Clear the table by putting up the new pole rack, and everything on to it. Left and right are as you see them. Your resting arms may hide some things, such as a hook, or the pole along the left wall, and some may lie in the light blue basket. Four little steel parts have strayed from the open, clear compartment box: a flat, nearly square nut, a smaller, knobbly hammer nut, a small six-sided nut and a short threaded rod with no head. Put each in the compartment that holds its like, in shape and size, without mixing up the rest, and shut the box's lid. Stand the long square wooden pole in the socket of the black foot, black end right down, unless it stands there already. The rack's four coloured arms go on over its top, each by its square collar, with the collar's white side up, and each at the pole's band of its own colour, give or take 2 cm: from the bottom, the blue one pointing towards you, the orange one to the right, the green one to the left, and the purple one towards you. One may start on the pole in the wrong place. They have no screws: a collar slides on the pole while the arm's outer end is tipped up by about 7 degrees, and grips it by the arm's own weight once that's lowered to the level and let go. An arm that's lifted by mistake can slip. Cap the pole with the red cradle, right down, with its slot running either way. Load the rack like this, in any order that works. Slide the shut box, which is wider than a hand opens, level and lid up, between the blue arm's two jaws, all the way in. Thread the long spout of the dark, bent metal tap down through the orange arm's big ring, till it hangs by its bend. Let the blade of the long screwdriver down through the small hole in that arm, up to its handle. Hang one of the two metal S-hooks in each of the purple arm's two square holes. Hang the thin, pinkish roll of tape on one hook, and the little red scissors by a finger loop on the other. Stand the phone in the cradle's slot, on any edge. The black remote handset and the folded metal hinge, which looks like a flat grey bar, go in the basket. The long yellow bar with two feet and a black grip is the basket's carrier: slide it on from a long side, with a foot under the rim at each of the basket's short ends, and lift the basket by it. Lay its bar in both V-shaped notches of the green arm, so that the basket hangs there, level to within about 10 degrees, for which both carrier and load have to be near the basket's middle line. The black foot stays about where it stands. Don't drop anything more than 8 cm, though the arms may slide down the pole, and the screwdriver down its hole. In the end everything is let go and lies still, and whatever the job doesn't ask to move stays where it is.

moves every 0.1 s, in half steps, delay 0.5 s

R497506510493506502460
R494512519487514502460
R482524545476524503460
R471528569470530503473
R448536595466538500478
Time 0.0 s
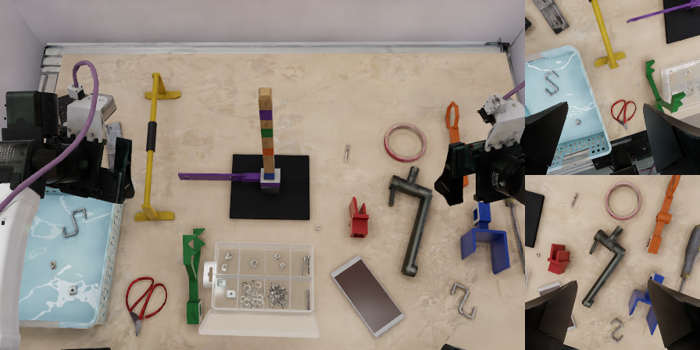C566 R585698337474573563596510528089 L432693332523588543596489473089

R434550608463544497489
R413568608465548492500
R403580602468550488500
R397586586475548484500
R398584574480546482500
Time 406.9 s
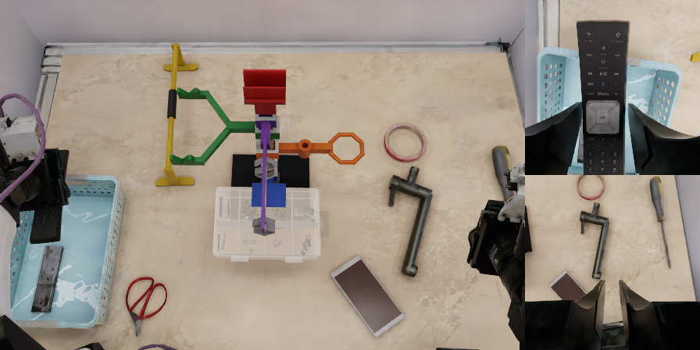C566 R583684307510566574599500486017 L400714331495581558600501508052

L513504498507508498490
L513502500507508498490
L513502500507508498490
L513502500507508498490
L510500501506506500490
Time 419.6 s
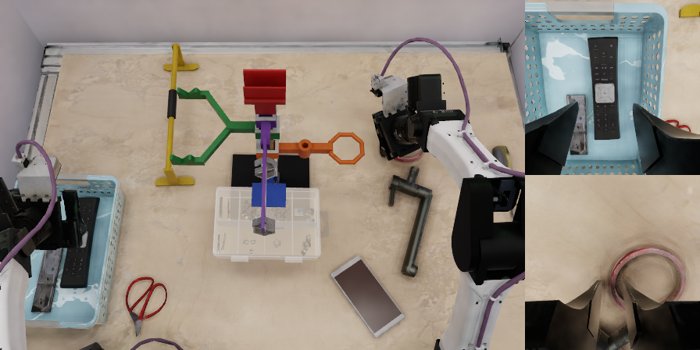C566 R566743374478587544590500544026 L405718322502579561600499497064

hold
hold
R499496502
R500496500
R500496500
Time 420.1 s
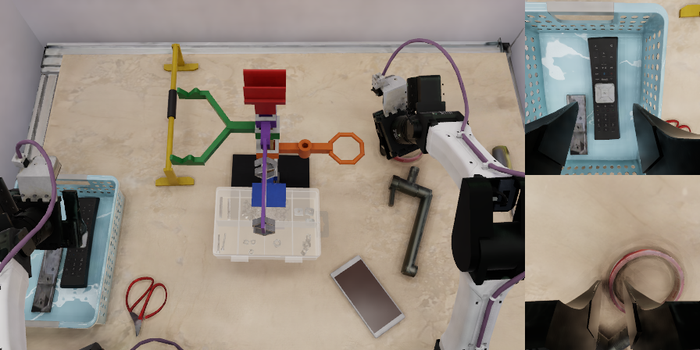C566 R566744375479587546591500542026 L405718322502579561600499497064

R500496500500498500475
R500496500500498500475
R499496502500498500483
R499496502500498500495
R500496500500498500495
R499496502499500502495
hold
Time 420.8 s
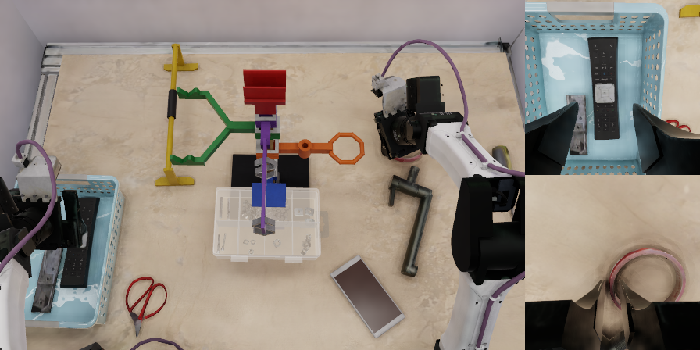C566 R566744374480587545591499542006 L405718322502579561600499497064

R499496502
R499496502
R499496502
R499496502
R499496502
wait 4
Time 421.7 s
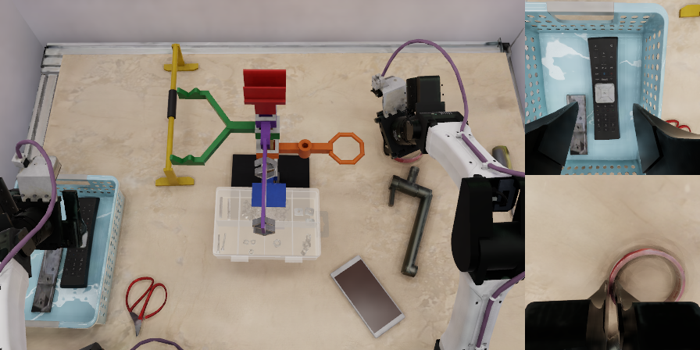C566 R566744374479587545591500542006 L405718322502579561600499497064

R501490496498500499495
R500480492496500499495
R500452487
R499426483496502501495
R495386469501504504495
R490350457506506508495
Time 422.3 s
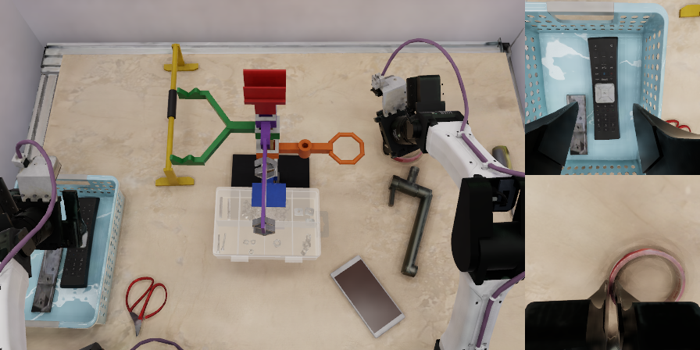C566 R566744374479587545591500542006 L405718322502579561600499497064

R484324437509508511495
R480314421512510514495
R474324405511512518495
R470342391510512522495
R457358385512516535495
